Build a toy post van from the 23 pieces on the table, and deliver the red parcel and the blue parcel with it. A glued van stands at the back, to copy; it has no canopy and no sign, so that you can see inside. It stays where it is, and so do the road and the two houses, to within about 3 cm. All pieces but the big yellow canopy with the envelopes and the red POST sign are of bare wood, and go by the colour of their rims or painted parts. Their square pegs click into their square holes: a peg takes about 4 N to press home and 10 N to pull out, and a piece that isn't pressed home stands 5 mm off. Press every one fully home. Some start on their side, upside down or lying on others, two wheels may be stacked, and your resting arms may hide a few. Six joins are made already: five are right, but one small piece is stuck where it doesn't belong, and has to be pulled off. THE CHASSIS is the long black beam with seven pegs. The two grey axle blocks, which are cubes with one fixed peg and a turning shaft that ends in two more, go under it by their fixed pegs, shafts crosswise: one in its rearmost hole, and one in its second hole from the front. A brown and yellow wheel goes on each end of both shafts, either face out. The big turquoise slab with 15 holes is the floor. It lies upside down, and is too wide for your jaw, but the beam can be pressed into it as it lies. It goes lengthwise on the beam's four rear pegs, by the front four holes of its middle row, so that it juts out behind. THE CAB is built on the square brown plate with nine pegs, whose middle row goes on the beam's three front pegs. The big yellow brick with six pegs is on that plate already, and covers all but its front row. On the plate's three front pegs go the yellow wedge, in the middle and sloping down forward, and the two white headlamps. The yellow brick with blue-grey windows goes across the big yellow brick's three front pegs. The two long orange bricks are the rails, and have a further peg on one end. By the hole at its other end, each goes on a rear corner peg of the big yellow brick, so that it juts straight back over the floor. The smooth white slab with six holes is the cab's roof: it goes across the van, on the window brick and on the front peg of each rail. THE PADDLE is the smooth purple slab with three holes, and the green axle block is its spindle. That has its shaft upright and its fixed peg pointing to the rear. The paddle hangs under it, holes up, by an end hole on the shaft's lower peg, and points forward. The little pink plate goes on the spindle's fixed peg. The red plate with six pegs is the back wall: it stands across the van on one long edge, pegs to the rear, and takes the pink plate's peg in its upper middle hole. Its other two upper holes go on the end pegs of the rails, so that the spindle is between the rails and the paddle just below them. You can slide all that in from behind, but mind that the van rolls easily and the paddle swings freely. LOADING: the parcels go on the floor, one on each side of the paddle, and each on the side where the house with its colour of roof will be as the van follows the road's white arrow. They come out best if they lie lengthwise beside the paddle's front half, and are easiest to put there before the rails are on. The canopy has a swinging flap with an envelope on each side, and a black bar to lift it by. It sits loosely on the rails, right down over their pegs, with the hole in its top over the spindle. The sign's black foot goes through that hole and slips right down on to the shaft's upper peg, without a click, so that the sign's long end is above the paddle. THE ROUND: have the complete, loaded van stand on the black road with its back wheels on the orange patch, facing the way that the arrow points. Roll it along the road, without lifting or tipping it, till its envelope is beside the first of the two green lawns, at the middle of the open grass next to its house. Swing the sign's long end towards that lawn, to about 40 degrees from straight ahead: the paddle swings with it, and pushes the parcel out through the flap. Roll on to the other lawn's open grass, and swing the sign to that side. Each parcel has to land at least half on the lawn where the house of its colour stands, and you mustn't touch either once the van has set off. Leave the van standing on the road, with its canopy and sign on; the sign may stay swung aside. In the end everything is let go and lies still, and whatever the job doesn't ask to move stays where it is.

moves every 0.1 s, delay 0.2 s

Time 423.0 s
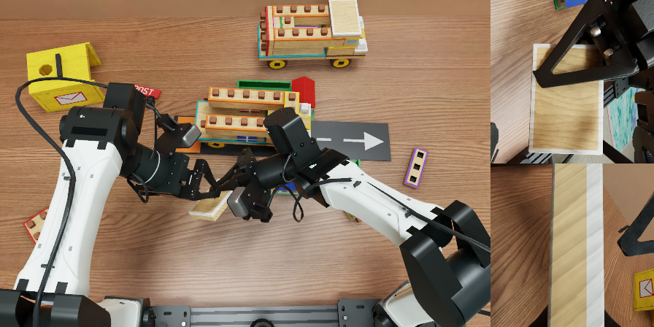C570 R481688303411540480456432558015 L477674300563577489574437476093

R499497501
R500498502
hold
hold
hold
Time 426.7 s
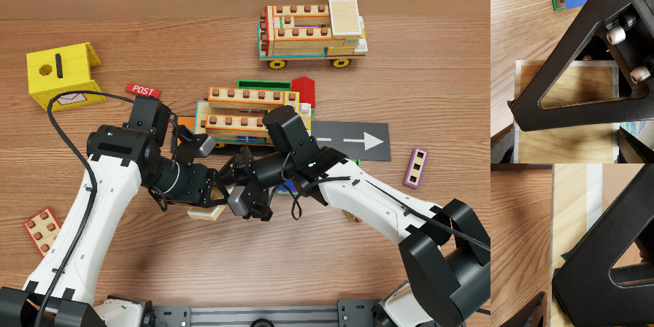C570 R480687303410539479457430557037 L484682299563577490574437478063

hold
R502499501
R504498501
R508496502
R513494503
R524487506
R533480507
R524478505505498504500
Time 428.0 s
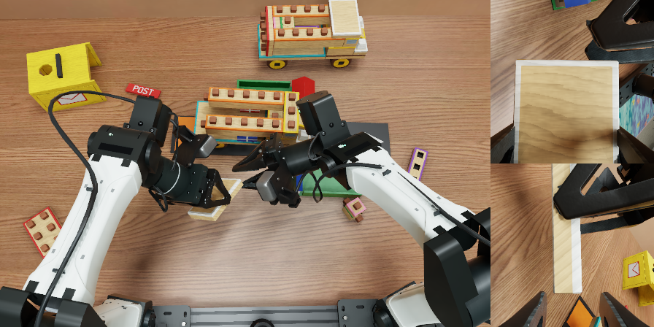C570 R497681311409540489462430560037 L484682299563577490574437478063

R542499510498514501500
R529500502498509501500
R528501501498508501500 L501495503503498504490
R532501503497509501500 L503490507506496507490
R540501508498511501500 L504485509509494510490
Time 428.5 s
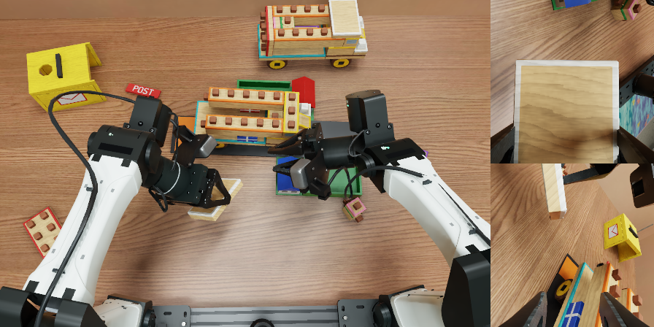C570 R511680317408539505474429565037 L484682299562578491575438478063

R527500502499507501500 L503485509508495507490
R526500502500506502500 L505484516508493508490
R530500504500508502500 L507483521509493509490
R538500508500510502500 L511481526511492510490
R526500502500507501500 L507486520508493508490
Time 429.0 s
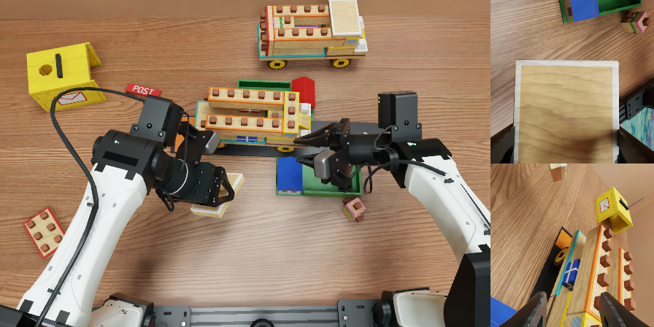C570 R525681324410539519484430570037 L486679302554584501582448476063

R525500503500506501500 L508489524507492509490
R528500507500508502500 L511491530507492510490
R536499512500510502500 L516489537509492511490
R524499508500506502500 L510492528507493509490
R525499510500506502500 L511494530508492509490
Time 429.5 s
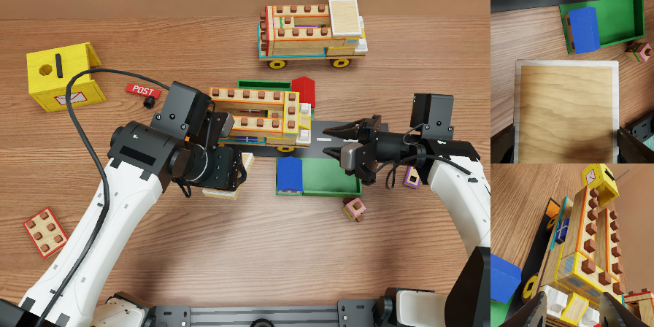C570 R540681329414539533495430571037 L492674312543589515589461477063

R529499512500508502500 L515494535509492510490
R537499516500511502500 L521494542510492511490
R524499510500507502500 L513497531507493509490
R524499511500507502500 L512499532508492509490
R529498514501509501500 L515499535509492510490
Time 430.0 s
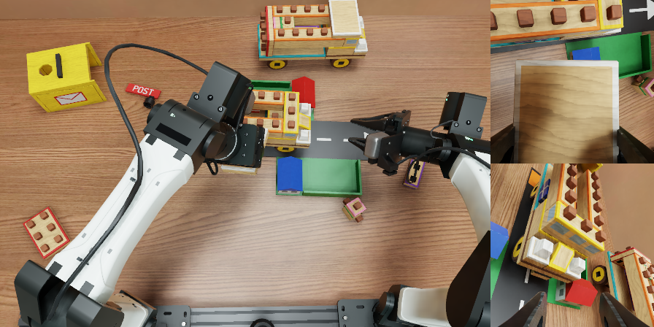C570 R551682334419539543504430572037 L499673321534591524593471480063

R538499518501512501500 L522501541510492511490
R526499512499508502500 L514502531508493508490
R526500512498509503500 L513505531508493508490
R530500514498511502500 L515504533509493509490
R535500515498513503500 L521507536510493509490
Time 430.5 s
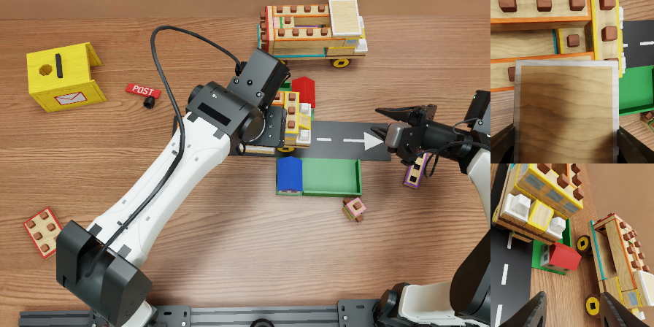C570 R563682340424538553512428568037 L505675332522592533597482485063

R527500511497511503500 L515508528508494508490
R515501505496507503500 L511508524507494508490
R506501502496504502500 L510505522507495507490
R503501501497502502500 L511505521507496506490
R503501501497502501500 L510506518506496505490
